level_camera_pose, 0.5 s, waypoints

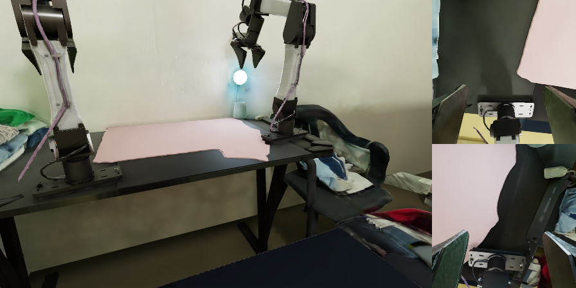R 148 27 1132, -25 91 34, 82 1 58, 82. L -505 28 765, -17 92 34, 86 -3 51, 82. Camera 312, 0 35 94, 100 0 0
R537507533475591534582501558082 L374507441483592534586497551082

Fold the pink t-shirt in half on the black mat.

R525511519470587538579500562081 L383511440478593530575497566080
